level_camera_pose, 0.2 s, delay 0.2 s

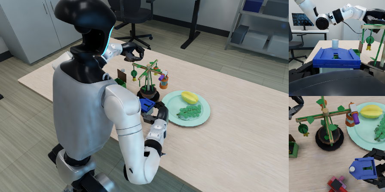R 4 577 544, -77 -4 63, 63 -2 77, 47, tips -36 55 134, -38 110 127, -59 42 53. L -20 500 805, 73 34 -60, 65 -7 75, 0, tips 22 82 114, 22 89 117, 54 44 49. Camera 694, 0 68 73, 100 0 0
R501644386423496563563498577047t500500500i500500500m500500500 L495625451573534440565493575000t500500500i500500500m500500500

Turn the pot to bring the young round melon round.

R501644386423497563563498577000 L496626452573534441565490575000
